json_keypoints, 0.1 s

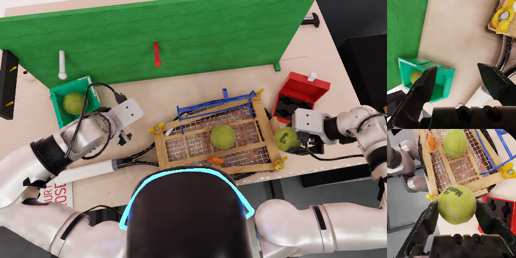R 195 -265 106, 9 55 -83, 97 -24 -6, 59. L 291 167 94, 43 -6 -90, -81 -47 -35, 71. Camera 59 -4 692, 31 -4 -95, -11 -99 0
{"right": {"points": [184.9, -331.3, 205.1, 156.8, -255.6, 107.9, 233.4, -274.2, 103.4]}, "left": {"points": [239.3, 174.4, 202.1, 254.3, 145.3, 78.0, 327.8, 188.1, 110.2]}}

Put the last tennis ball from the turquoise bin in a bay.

{"right": {"points": [195.9, -309.6, 209.7, 170.7, -232.5, 114.9, 238.2, -244.6, 111.9]}, "left": {"points": [251.2, 193.2, 201.6, 272.7, 173.7, 77.5, 339.1, 215.7, 112.0]}}
